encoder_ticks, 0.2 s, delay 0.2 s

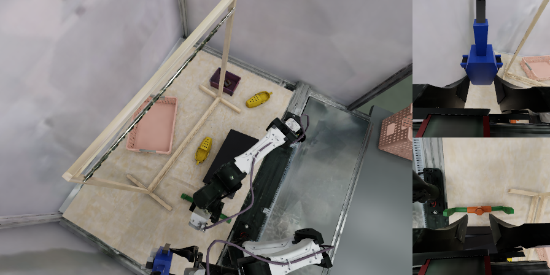R joints 66 132 126 -46 -16 -19, 197 229 137, -1 66 -75, 100 1 0, 57. L joints 40 28 43 -17 23 2, 220 410 305, 95 30 -3, 30 -95 0, 62. Camera 206 209 1007, 14 -27 -95, -89 -46 0
2799,3544,3480,1522,1866,1833,57,2508,2363,2533,1851,2307,2068,62

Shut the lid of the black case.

2788,3342,3285,1524,1867,1837,56,2508,2363,2533,1851,2307,2068,22
